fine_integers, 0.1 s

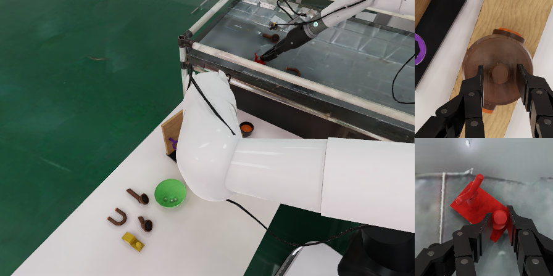R 597 -397 213, 63 12 -77, 20 -98 0, 14. L 501 22 165, 22 -36 -91, -86 -51 -1, 29. Camera 135 486 928, 40 -46 -79, -75 -66 0
59668,-39680,21335,-28797,-2880,-10444,1396,50054,2168,16457,25019,-14337,5518,2944

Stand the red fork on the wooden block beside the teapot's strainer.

59703,-39541,23065,-28801,-2921,-10482,846,49797,2618,17512,25026,-14327,5509,3071
